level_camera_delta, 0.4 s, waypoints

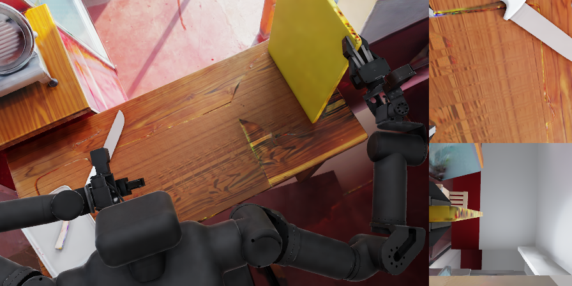R 352 856 578, -44 -16 88, 90 -2 44, 16. L -284 1238 282, 12 95 30, 95 -20 24, 107. Camera 1370, 0 94 33, 100 0 0

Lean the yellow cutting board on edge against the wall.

R607511553488500522484 L500500500
